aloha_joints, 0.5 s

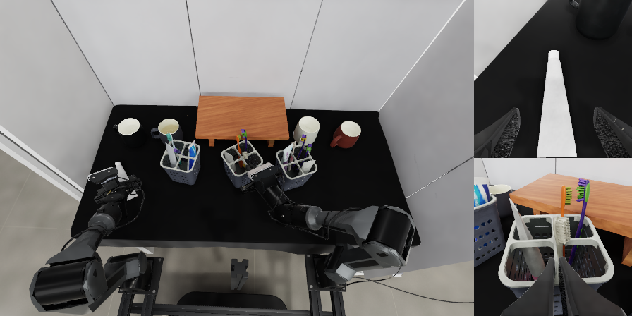R joints 54 86 -30 47 -39 -31, 295 -54 142, 84 43 -33, 46 -89 0, 3. L joints 8 68 -19 -88 -13 75, 270 396 72, 65 32 -69, 45 -89 1, 75. Camera -95 10 883, 50 -2 -87, -1 -100 2
[0.136, 1.178, -0.332, -1.534, -0.221, 1.304, 0.75, 0.950, 1.495, -0.522, 0.814, -0.685, -0.534, 0.03]

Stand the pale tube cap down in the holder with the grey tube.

[0.122, 1.256, -0.309, -1.249, -0.255, 0.996, 0.77, 0.948, 1.499, -0.526, 0.834, -0.664, -0.551, 0.03]
